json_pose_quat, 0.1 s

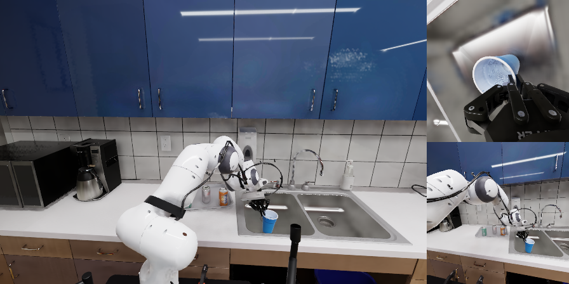R 588 -431 -2, -12 -34 -93, 32 88 -36, 10. Camera -454 -185 736, 96 5 -27, 5 -100 0
{"arm": {"position": [0.588, -0.431, -0.002], "rotation": [0.032, -0.172, -0.968, 0.179], "gripper": 0.010}}

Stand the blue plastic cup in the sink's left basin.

{"arm": {"position": [0.593, -0.433, -0.010], "rotation": [0.037, -0.179, -0.964, 0.194]}}
